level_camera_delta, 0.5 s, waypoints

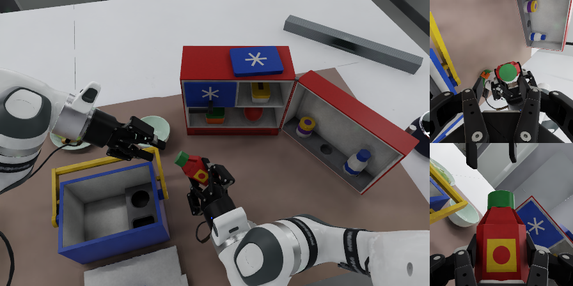R -39 622 333, -41 9 91, 60 -72 35, 59. L -140 566 350, 79 61 -4, 61 -79 4, 59. Camera 834, 0 83 55, 100 0 0

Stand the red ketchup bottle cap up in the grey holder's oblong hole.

R488498502501499504459 L500500500500500500499
